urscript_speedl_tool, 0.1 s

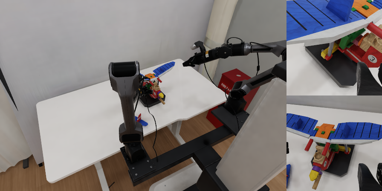R 245 547 857, -68 60 42, 63 19 75, 16. L 1 661 765, 28 52 81, 96 -14 -25, 20. Camera 840, 0 68 73, 100 0 0

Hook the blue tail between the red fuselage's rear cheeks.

speedl(in_tool([0.000, 0.000, 0.000, 0.00, 0.00, 0.00]), a=5) # right
rq_move(216) # right
speedl(in_tool([-0.214, -0.006, -0.065, -0.26, -0.63, 0.55]), a=5) # left
rq_move(203) # left
